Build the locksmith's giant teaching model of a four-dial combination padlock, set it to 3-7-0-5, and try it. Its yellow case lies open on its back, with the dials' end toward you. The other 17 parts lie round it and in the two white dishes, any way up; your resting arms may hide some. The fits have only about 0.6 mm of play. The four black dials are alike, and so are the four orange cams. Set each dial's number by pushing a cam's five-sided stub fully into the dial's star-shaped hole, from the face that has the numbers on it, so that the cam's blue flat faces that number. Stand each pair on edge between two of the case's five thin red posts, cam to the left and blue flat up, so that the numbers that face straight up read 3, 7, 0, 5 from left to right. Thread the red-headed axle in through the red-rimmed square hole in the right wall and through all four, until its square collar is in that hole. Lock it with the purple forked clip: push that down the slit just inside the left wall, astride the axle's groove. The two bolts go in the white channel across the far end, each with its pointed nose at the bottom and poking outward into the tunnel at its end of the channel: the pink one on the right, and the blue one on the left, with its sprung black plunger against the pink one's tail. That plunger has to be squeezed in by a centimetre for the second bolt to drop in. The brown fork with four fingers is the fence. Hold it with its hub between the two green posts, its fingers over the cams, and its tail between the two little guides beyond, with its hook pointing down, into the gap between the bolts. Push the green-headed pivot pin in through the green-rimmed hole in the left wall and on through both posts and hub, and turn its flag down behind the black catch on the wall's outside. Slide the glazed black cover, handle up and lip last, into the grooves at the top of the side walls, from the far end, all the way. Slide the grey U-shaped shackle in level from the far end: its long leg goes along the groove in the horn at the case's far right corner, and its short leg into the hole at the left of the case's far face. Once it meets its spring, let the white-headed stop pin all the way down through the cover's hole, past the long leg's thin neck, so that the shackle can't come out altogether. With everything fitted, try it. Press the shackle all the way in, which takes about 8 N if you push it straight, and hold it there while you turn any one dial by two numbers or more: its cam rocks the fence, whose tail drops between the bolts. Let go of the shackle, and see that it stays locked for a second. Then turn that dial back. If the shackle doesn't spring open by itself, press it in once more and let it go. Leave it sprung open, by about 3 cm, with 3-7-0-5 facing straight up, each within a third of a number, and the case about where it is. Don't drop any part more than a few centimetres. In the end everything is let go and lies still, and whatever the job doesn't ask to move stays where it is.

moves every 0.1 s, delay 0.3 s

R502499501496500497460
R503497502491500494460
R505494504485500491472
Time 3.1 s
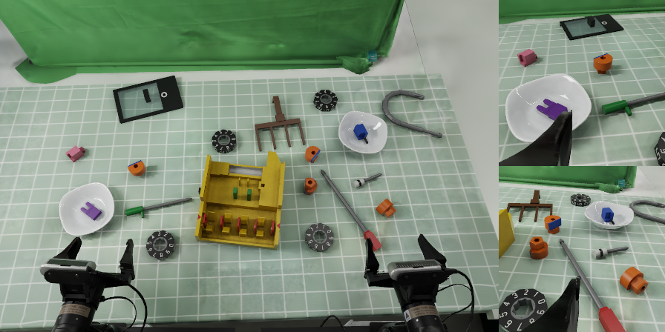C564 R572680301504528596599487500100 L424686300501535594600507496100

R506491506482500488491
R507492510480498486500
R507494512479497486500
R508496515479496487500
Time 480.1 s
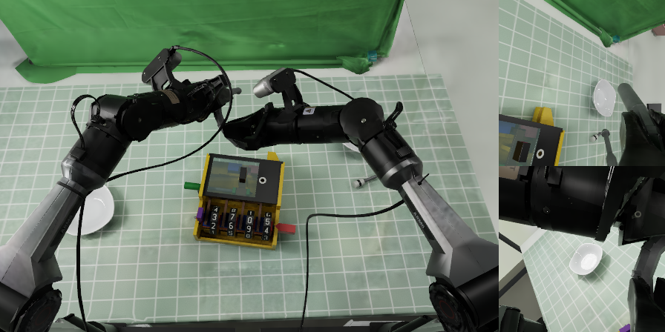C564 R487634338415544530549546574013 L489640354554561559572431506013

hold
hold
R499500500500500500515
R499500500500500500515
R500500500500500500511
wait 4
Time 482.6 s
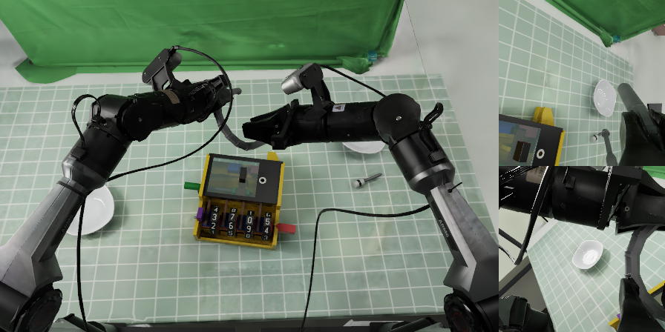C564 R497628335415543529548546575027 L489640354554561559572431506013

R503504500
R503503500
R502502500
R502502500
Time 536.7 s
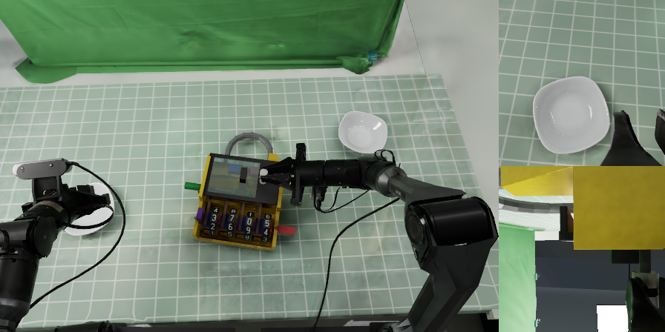C564 R506691338407537508492501400016 L416670319492577563599503510026

R500500500500500500490
hold
hold
R499502500
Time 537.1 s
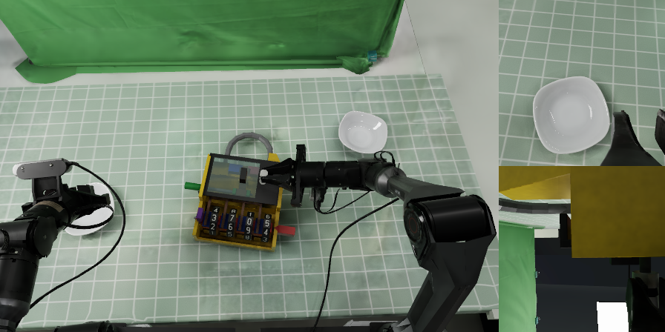C564 R506691338407535507492501400016 L416670319492577563599503510026

R499500499
R499498499499500497490
R499496499499501497490
R499493499500501496490
R500493499
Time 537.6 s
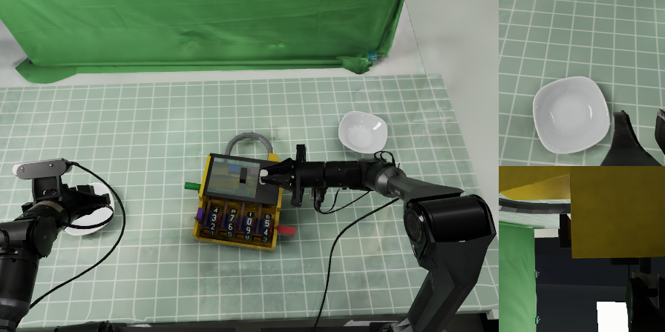C564 R506691338407535507492500400016 L416670319492577563599503510026

R500495498
R500497498
R500497498
R500498498
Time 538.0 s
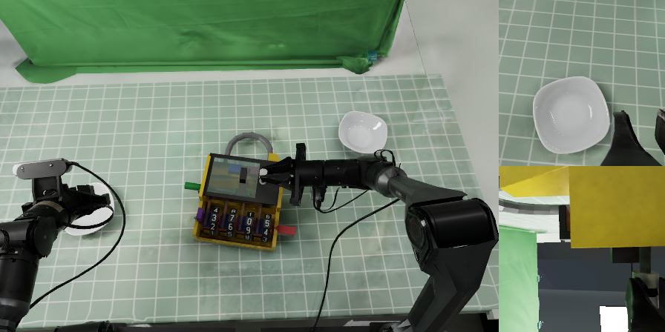C564 R506690338408538508491499400016 L416670319492577563599503510026

R500497498
R500498498
hold
hold
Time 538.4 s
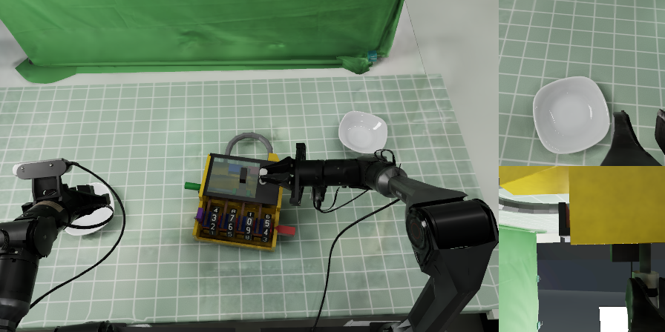C564 R506690338408538508491500400016 L416670319492577563599503510026

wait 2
R500504500
R500507500
R500509500
R500512499499499500490
R500514500
R500515500
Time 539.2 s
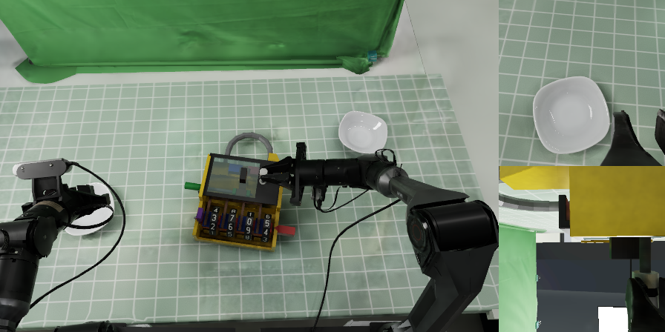C564 R506690338408538508492501400016 L416670319492577563599503510026

R500514499
R500514500498500502490
R500514500
R500513500
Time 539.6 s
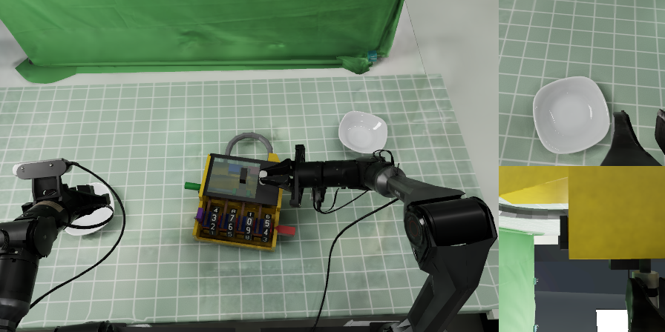C564 R506693337408539507493501400016 L416670319492577563599503510026

R500510499
R500508499
R500506499
R500505499
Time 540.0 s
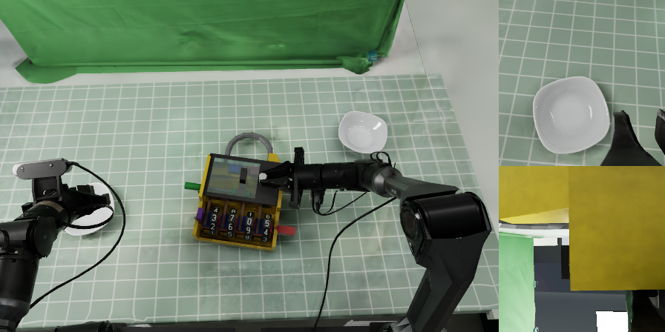C564 R506696338408539506493500400016 L416670319492577563599503510026

R500505499
R500505499
R500504499
R500503499
